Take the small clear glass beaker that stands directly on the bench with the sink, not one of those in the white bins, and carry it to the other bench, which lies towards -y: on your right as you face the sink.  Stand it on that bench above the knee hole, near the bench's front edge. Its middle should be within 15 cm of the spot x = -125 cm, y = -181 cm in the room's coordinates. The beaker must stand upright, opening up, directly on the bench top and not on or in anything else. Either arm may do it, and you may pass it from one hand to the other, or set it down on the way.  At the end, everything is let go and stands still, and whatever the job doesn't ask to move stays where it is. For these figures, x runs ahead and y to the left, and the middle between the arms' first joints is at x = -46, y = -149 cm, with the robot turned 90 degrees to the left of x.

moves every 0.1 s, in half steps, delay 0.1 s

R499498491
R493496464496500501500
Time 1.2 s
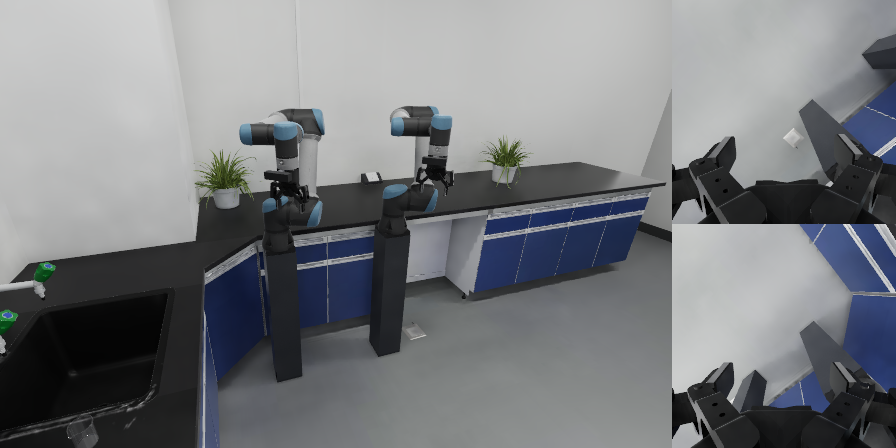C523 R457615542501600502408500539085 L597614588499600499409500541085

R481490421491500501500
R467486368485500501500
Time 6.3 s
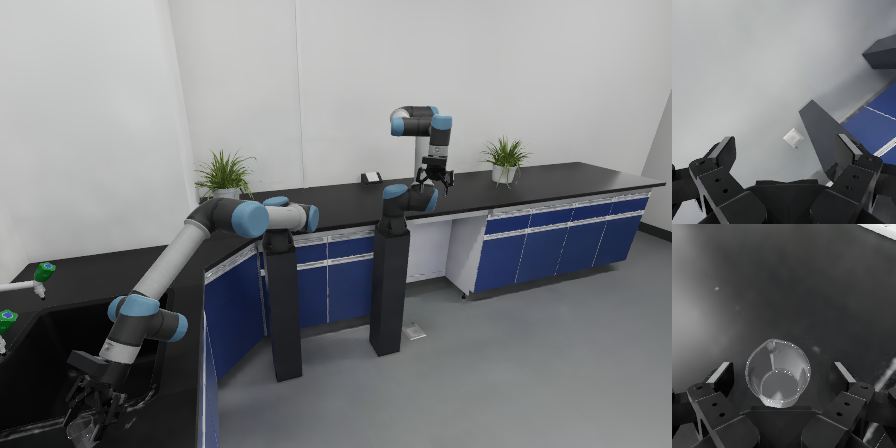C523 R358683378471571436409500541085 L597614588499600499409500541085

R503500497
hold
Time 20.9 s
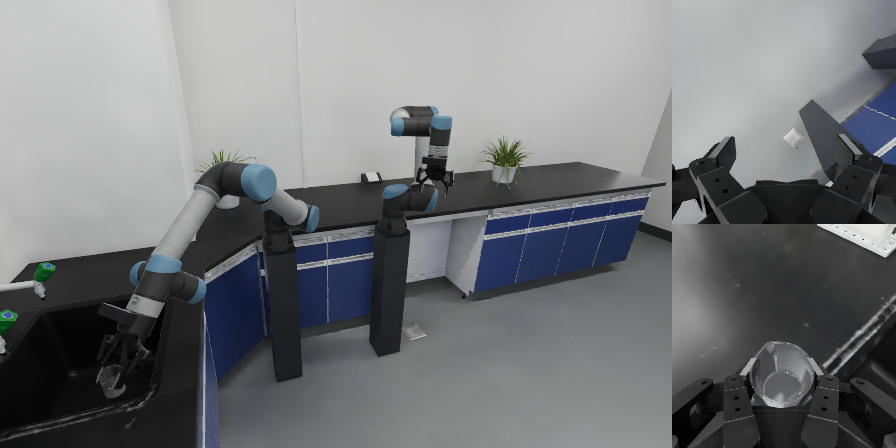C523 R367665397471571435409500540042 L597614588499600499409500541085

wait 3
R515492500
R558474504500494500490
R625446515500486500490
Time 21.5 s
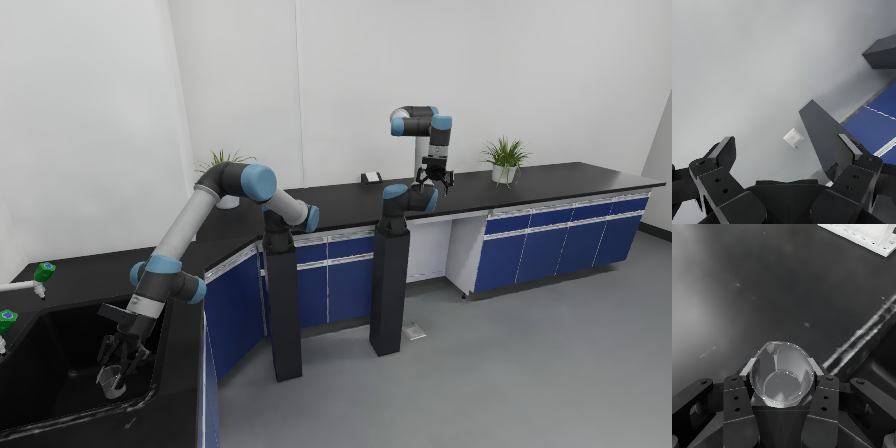C523 R367665397471571435408500540042 L597614588499600499409500541085

R705410534500476500490
R683418531500480500490
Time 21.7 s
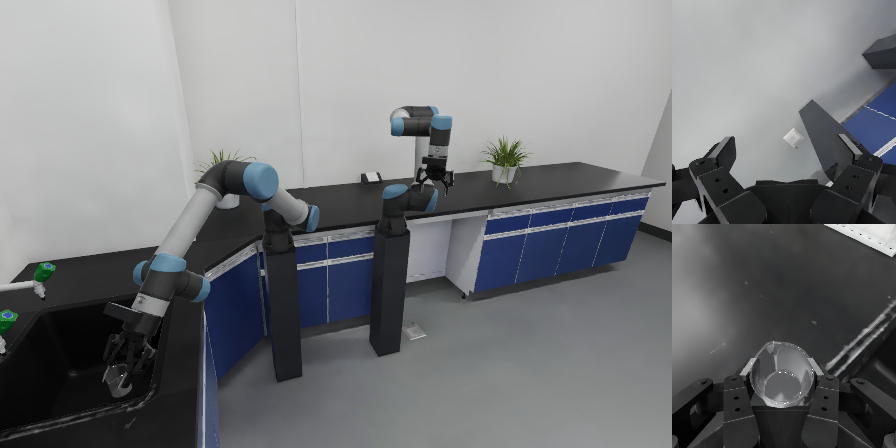C523 R376663397474571435407500537042 L597614588499600499409500541085

R744394557498472499490
R688416549498478499490
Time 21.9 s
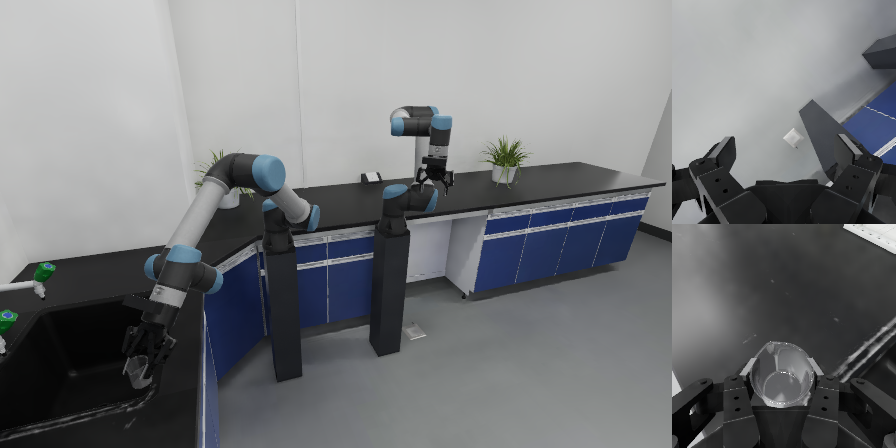C523 R389657400477571434405500533042 L597614588499600499409500541085

R752394585498470499490
R698414571498476499490
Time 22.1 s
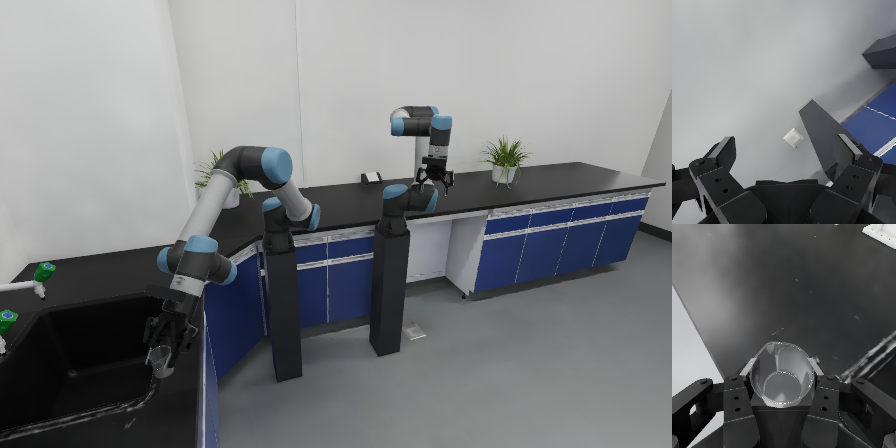C523 R402652403481571432404500528042 L597614588499600499409500541085

R767394619500468500490
R709416600500474500490
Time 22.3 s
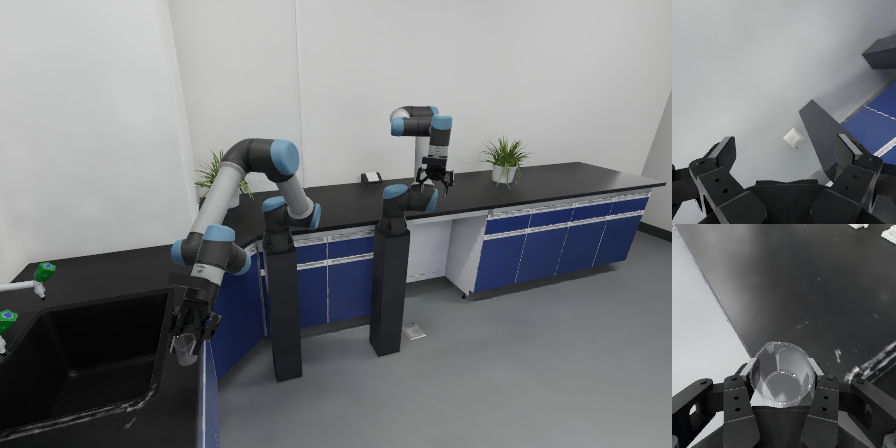C523 R415647408485571431402500522042 L597614588499600499409500541085

R773400658500464500490
R710422630498472499490
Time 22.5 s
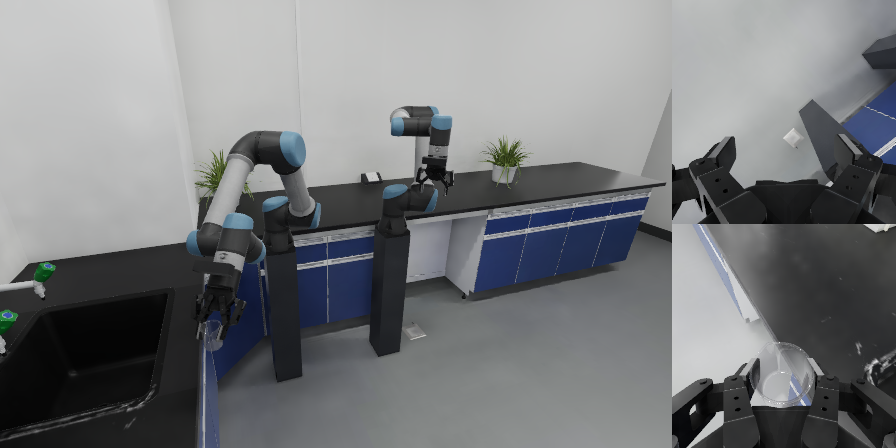C523 R430642415489571431401500516042 L597614588499600499409500541085

R764410693498462499490
R702432657498470499490
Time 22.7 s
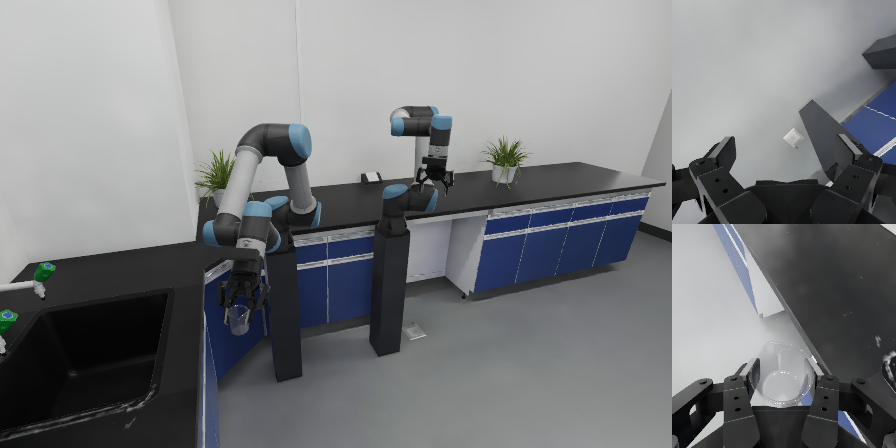C523 R444637424494571430400500509042 L597614588499600499409500541085

R745426725498462499490
R686444681498470499490
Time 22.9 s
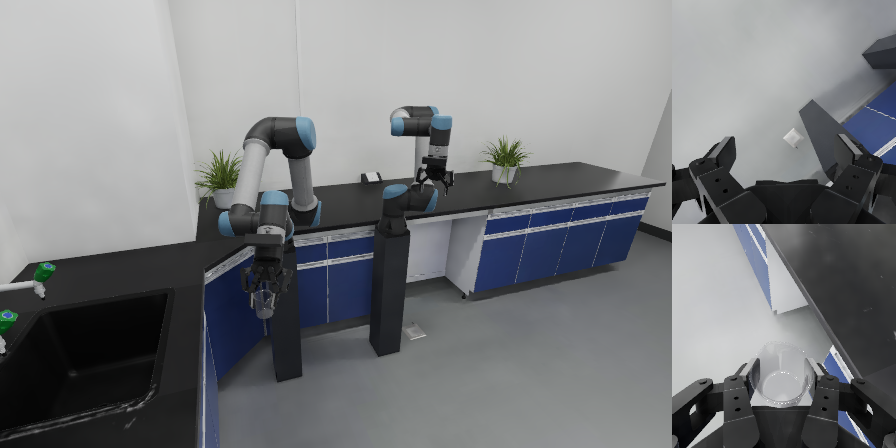C523 R455634432498571430400500504042 L597614588499600499409500541085

R716442750498462499490
R662458697500470500490
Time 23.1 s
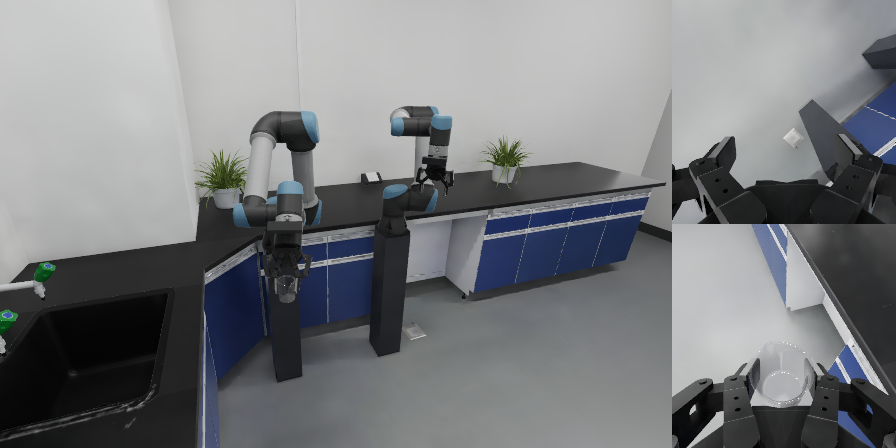C523 R471630447504571430400500495042 L597614588499600499409500541085

R683462762500462500490
R634472704500470500490
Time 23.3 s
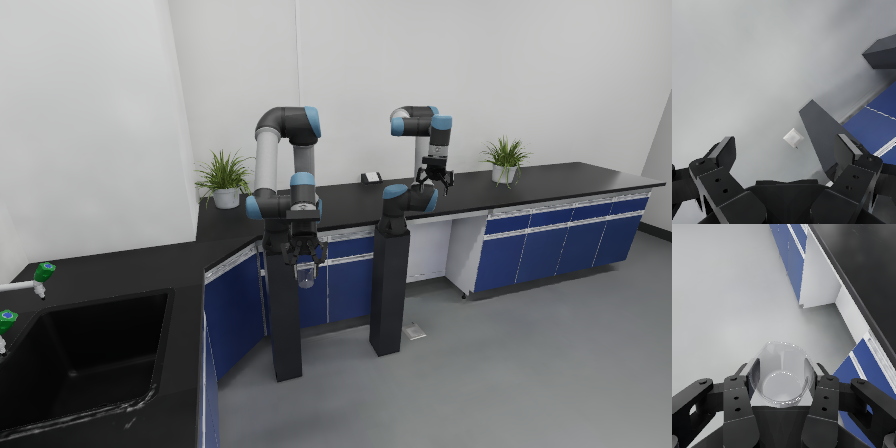C523 R482627461509571430401500488042 L597614588499600499409500541085

R645480763500464500490
R603488703498472499490
